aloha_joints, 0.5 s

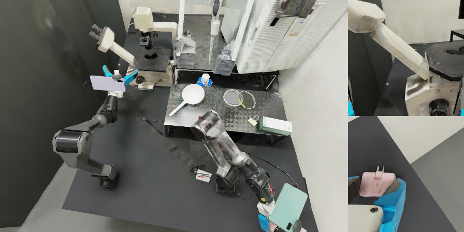R joints -130 44 -16 2 26 131, -165 -465 42, -41 -47 -79, -76 65 1, 66. L joints 0 89 -37 -4 -49 147, 539 272 203, 100 2 -3, 1 -100 -10, 157. Camera -157 -34 921, 49 1 -87, 4 -100 1
[-0.001, 1.550, -0.638, -0.074, -0.859, 2.562, 1.00, -2.277, 0.770, -0.277, 0.037, 0.460, 2.286, 0.42]

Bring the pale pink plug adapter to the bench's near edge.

[-0.001, 1.550, -0.638, -0.074, -0.859, 2.563, 1.00, -2.288, 0.800, -0.221, 0.069, 0.374, 2.251, 0.16]
